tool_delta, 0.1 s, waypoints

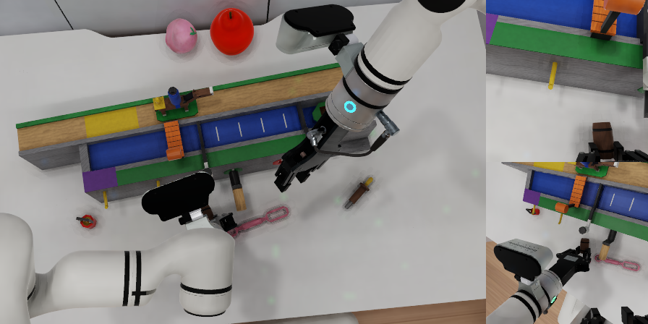R 68 663 151, -35 87 -36, 75 49 44, 31. L -58 880 117, -6 95 30, 92 -6 38, 22. Camera 932, 0 97 25, 100 0 0

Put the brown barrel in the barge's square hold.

R501500500500500501501 L503506485489509506478
